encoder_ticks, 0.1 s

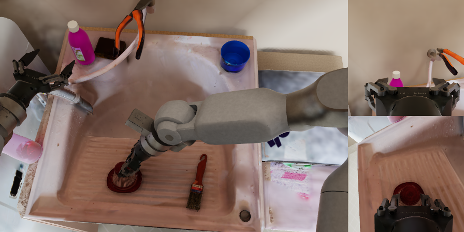R joints 25 79 -91 97 109 -33 -1, 310 164 7, -18 51 -84, 90 -26 -35, 47. L joints 88 -45 -56 -121 -51 34 9, 539 332 233, 93 -28 -25, -28 -96 2, 102. Camera 95 1 910, 40 3 -92, 7 -100 0
2331,2946,1015,3157,3290,1677,2037,47,3047,1540,1413,672,1470,2435,2146,102

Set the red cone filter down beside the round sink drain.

2331,2947,1014,3157,3290,1678,2036,3,3047,1540,1413,672,1470,2435,2146,102
